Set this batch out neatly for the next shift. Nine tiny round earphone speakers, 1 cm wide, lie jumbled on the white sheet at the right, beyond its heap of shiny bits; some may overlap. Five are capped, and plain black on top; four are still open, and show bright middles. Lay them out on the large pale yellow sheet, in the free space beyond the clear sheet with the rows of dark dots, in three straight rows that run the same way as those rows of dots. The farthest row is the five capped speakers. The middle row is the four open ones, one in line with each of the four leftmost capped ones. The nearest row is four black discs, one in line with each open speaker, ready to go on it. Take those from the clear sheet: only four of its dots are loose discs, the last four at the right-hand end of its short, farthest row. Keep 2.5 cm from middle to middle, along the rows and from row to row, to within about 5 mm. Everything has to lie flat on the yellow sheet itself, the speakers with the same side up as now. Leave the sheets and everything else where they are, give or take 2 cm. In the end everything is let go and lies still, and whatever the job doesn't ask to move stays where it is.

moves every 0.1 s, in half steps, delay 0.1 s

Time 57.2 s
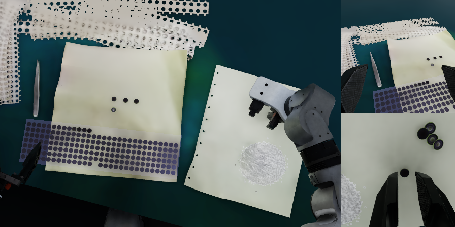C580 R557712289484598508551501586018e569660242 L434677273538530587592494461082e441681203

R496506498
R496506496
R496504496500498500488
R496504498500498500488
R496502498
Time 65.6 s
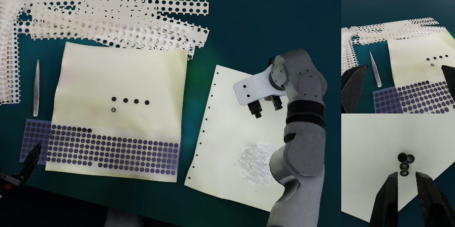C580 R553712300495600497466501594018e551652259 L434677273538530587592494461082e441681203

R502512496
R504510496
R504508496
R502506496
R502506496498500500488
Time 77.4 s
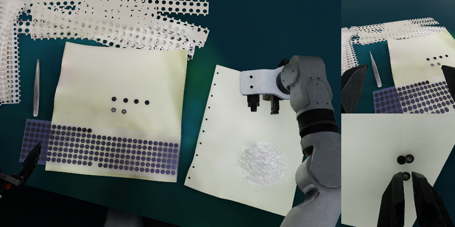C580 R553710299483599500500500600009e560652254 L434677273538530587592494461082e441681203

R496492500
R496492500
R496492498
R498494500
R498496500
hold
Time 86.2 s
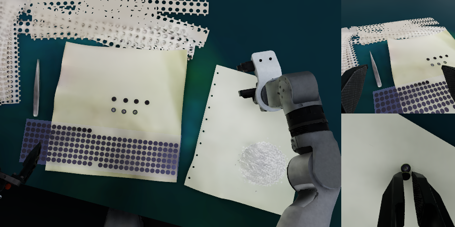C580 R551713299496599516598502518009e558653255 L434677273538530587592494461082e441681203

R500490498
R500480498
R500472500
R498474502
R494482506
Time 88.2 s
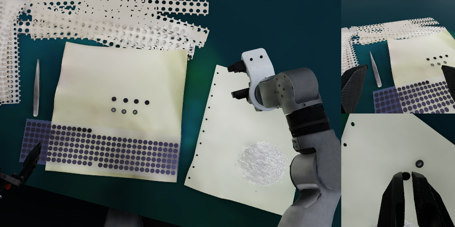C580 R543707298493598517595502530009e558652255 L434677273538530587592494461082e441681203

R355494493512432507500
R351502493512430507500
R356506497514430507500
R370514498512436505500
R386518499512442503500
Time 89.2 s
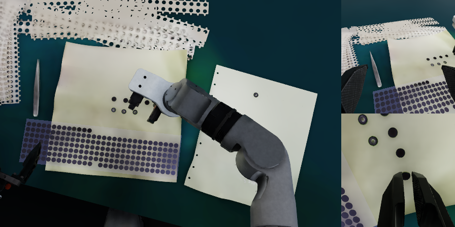C580 R494711295469594513546503589009e536652261 L434677273538530587592494461082e441681203

R498508502
R498504502
R498504502
hold
hold
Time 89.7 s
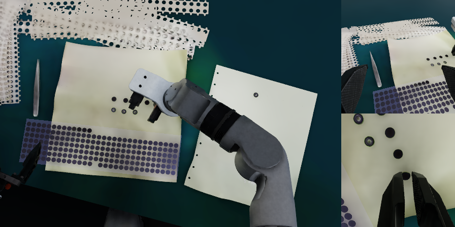C580 R494712295469594514545502589009e536653261 L434677273538530587592494461082e441681203

hold
hold
hold
hold
R500500500500500500510
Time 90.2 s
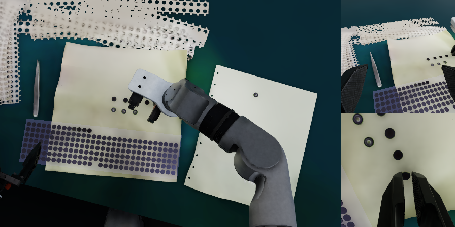C580 R494713295469594514545501589009e536653261 L434677273538530587592494461082e441681203

R500500500500500500510
R500500500500500500507
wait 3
R500492500
R500486500
R516476501498502498500
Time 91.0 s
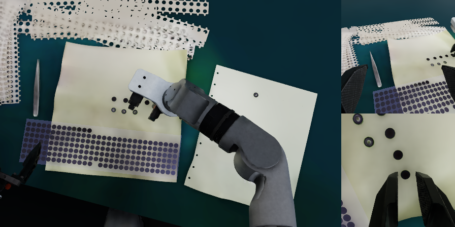C580 R494713295469594514545501589018e536653261 L434677273538530587592494461082e441681203

R530466504
R564468506496502496500
R586474505494502494500
R615482507494502492500
R629488506493500490500
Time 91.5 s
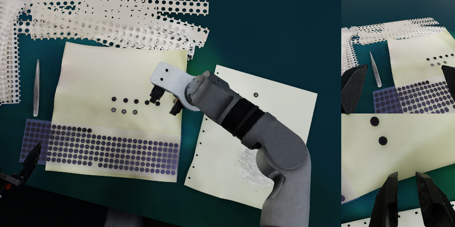C580 R509708297474596512548502588018e545649261 L434677273538530587592494461082e441681203

R639492512495500488500
R639496512495500488500
R629500514497500490500
R621504517497502490500
R591514511498500492500
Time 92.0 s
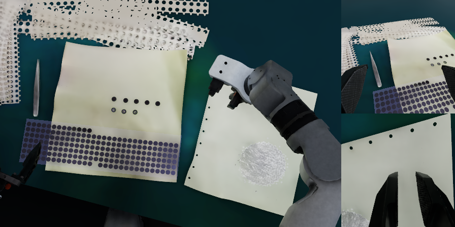C580 R538707299481598508549502587018e558644257 L434677273538530587592494461082e441681203

R571520510498502492500e506524494
R542520505e502524496
R523514509
R507504510
R504502506
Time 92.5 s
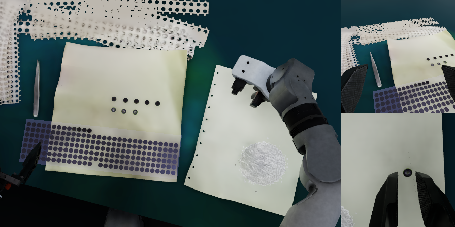C580 R549712300484599506549502587018e559648256 L434677273538530587592494461082e441681203

R504498504
R504498502
R504498502
R504498502
R504498502
R504498502
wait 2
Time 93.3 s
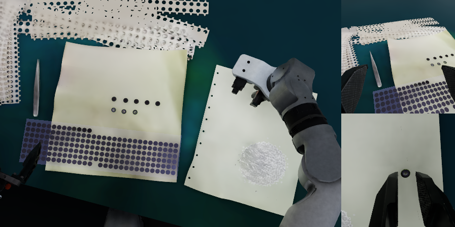C580 R549712300485599507550502587018e559648256 L434677273538530587592494461082e441681203

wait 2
R500502500
R500506500
R500508500
R498512498
R494510498
R496506500
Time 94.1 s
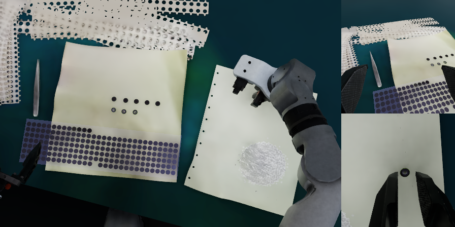C580 R550713300485599507551502586018e559649256 L434677273538530587592494461082e441681203

R496504500
R496504500
R496504498500498502488
R496504498500498502487
R496502498500498502495
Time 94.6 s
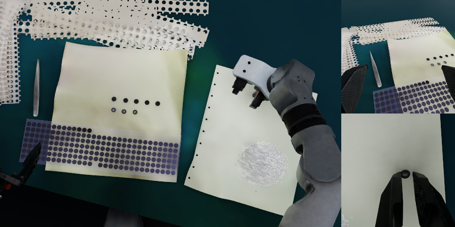C580 R550713300484599507550502586010e558649256 L434677273538530587592494461082e441681203

hold
hold
hold
R500496500
R500488500
R500480498
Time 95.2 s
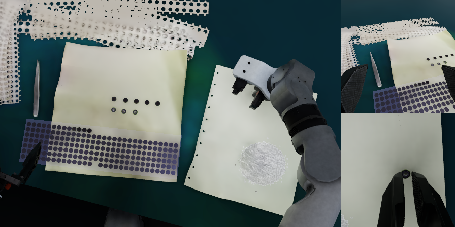C580 R549713300484598507550502587009e559649256 L434677273538530587592494461082e441681203

R500472500
R498478502
R496486500
R498492500
R498492502
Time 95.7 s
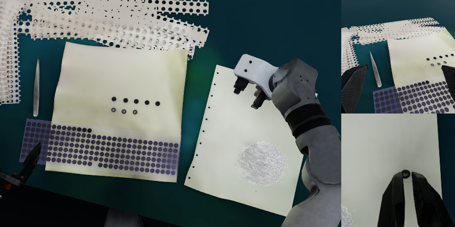C580 R550710300485599507549501587009e560647255 L434677273538530587592494461082e441681203

R498492504
R498494502
R498496500
hold
hold
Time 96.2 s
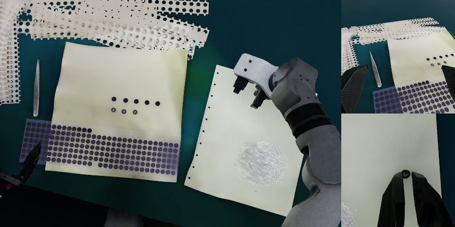C580 R549710300484599507550502587009e560647255 L434677273538530587592494461082e441681203

hold
hold
R482490497
R464480494502500502500
R423480487504498506500
R393484480504498508500
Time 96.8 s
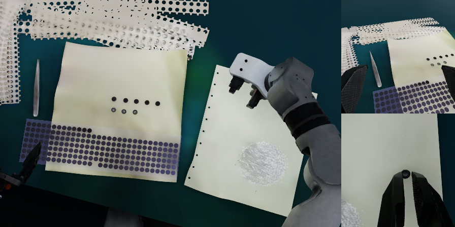C580 R545707300484598508550501587009e559646256 L434677273538530587592494461082e441681203

R358492474505496510500
R338496472505496512500
R332500470505496514500
R338502468505498514500
R356508473505500512500e412550505
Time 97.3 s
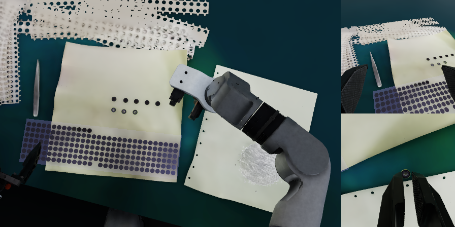C580 R512706294476596511546501589009e550650259 L434677273538530587592494461082e441681203

R372512478505502510500e412544497
R411520491506504506500
R442526499506504504500
R474528504
R488524503
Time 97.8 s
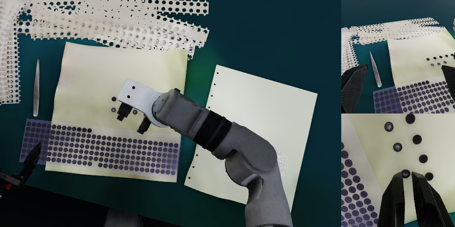C580 R489710289470594513545503589009e534657259 L434677273538530587592494461082e441681203

R496516500
R494510496
R494504496
R496504496
R496504496
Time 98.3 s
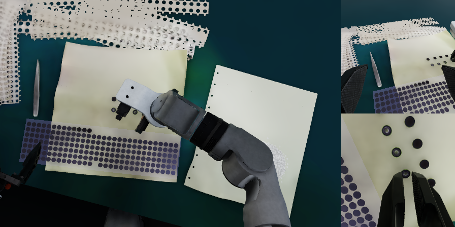C580 R488712290470594514546502589009e533658259 L434677273538530587592494461082e441681203

R496504496
R496502496
R496502498
hold
hold
hold
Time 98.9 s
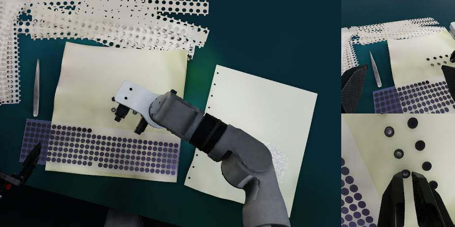C580 R488713290469594514545501589009e532659259 L434677273538530587592494461082e441681203

hold
R500500500500500500510
R500500500500500500510
R500500500500500500506
hold
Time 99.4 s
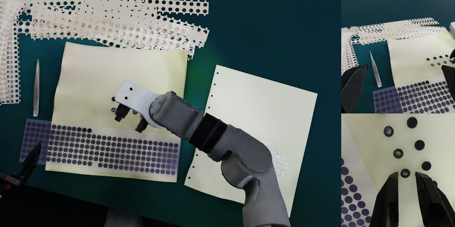C580 R488713290470594514546501589018e532659259 L434677273538530587592494461082e440681203

hold
hold
R500492500 L504488502496506506488
R500486500 L508478502495512512488
R516464495502502504500 L520486505487524525481
R532442492504506508500 L530500506480534531487
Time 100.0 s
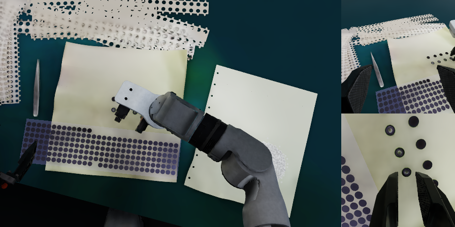C580 R488712290470594514546501589018e534659258 L434675274540535584590499457069e437678204

R563432476507510518500 L537522508473546546482
R580430465511512523500 L537540508469550552487
R604426464518514527500 L541554512466558560481e444420535
R604420464522514531500e634504426 L545562511462562564487e449410553
R602432464522514529500 L547570511462564564481
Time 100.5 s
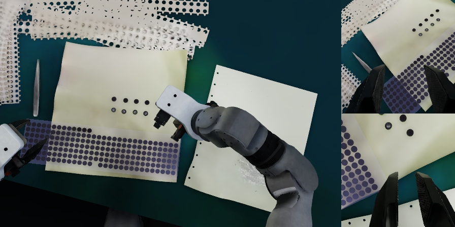C580 R509700285462589525556500583018e554664250 L443680275547569555563517424039e426665211

R586442463520510531500 L549576509460562563487
R559468474518506527500 L540582506462558564489
R541488490517504521500 L530590502460554565495
R516492505515502513500 L522598493461546558500
R509490510510502503500 L514594495467540556500
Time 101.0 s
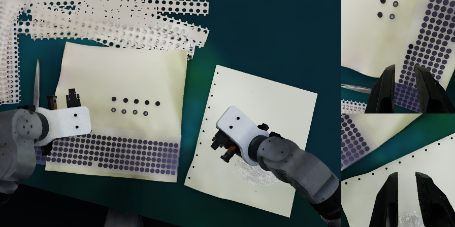C580 R527696277451579537564503577018e576660230 L455693279525596515509513401020e424652232

R500490508506500502500 L502582498477528543500e538508560
R504496502 L496568506488518531500e531502544
R504496504 L490548505495508516500
R506498502 L498530504498502506500
R504500502 L499506512
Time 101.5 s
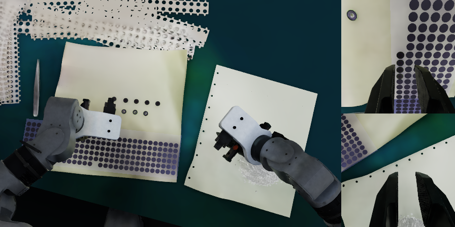C580 R527694278450577540563502577018e577660228 L456710277501600496489497401020e431655243

L501498512
L499494514
L501492514
L501492514
L501492514
L501492512
L501492510
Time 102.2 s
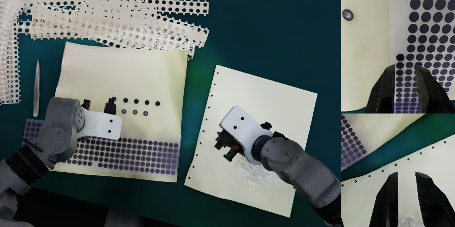C580 R527694278450577540564501577018e577660228 L456711277501600496489496401020e431655244

L500494508
L500496504
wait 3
L502506500
L502510500
L500516502
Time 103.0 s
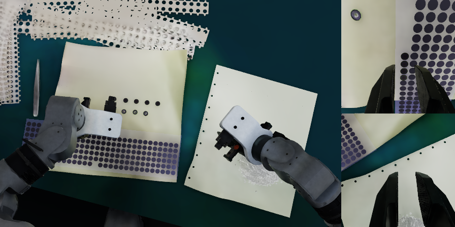C580 R527694278450577540564501577018e577660228 L457710279501600498489498401020e431655244

L498518500
L498518498
L498516496e500492504
L498514496e500490504
L499514490
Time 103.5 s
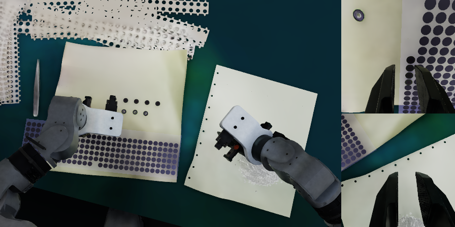C580 R527694278450577540564501577018e577660228 L457713280501600500489500401020e432656244

L499514490
L500508492
L500508492
L500506492
L500506492
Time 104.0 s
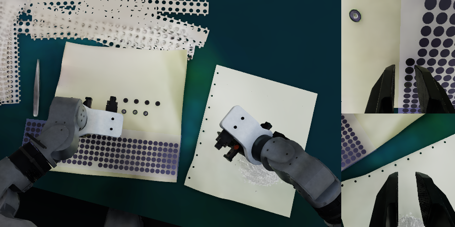C580 R527694278450577540564501577018e577660228 L456714280501600500489500401020e432655245

L500506492
L500504494
L500504496
L500502496
L500502496
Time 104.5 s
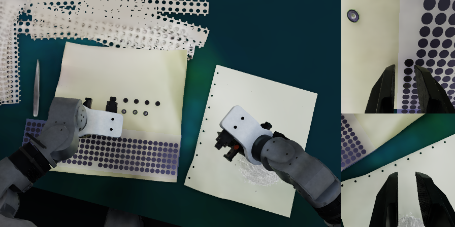C580 R527694278450577540564501577018e577660228 L456714279501600499490499401020e432655245

hold
hold
L500502498500500500486
L500502498500500500486
L500502500500500500494
hold
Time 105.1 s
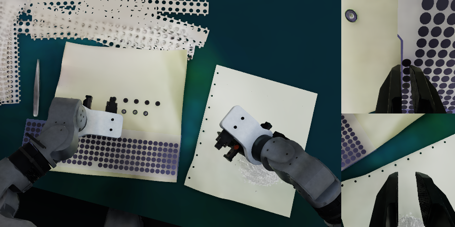C580 R527694278450577540564501577018e577660228 L456714279501600499490499401008e432655245

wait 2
L500496500
L500490500
L500480500
L502470500
L502474506
L503482510
L503488510
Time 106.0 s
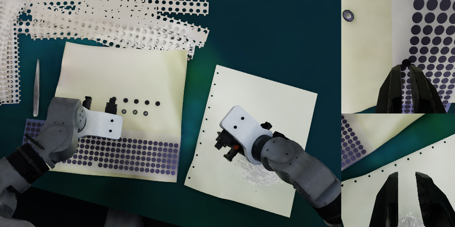C580 R527694278450577540564501577018e577660228 L456712278501600496489496401008e431654245

L501488510
L501488510
L501488510
L502490508
L502494506
L500496504
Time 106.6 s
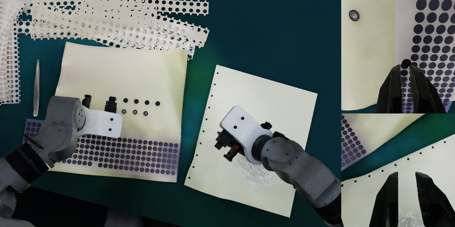C580 R527694278450577540564501577018e577660228 L457711279501600498489498401008e431654245

hold
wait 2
L510496507
L523492513
L541500520
L549510523
